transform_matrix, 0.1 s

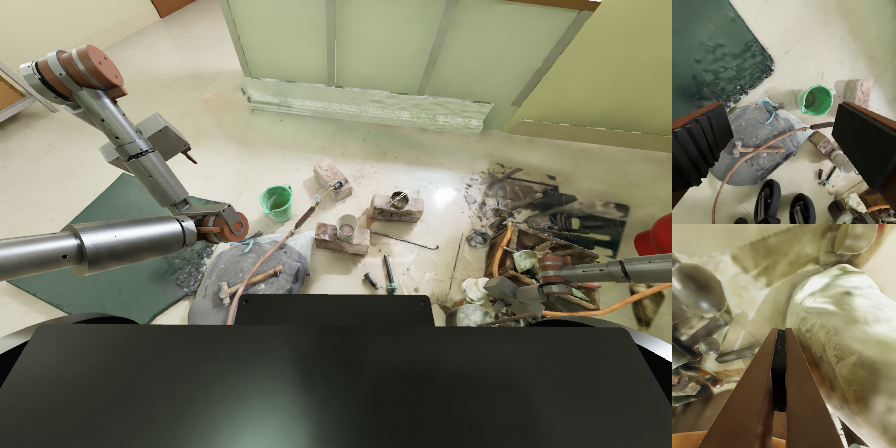R 307 -613 54, 9 -6 -99, 70 71 2, 0. L 589 442 465, 30 0 -95, 60 -77 19, 72. Base. Camera 154 -1 930, 48 0 -88, 1 -100 1
right matrix: -0.709 0.700 0.090 0.307 0.698 0.714 -0.057 -0.613 -0.104 0.023 -0.994 0.054; gripper: 0.000
left matrix: 0.739 0.604 0.298 0.589 0.634 -0.773 -0.005 0.442 0.228 0.193 -0.955 0.465; gripper: 0.072
base: 0.000 0.000 0.000

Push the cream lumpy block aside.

right matrix: -0.709 0.700 0.090 0.311 0.698 0.714 -0.056 -0.606 -0.103 0.023 -0.994 0.054
left matrix: 0.739 0.603 0.299 0.589 0.633 -0.774 -0.004 0.442 0.229 0.192 -0.954 0.465
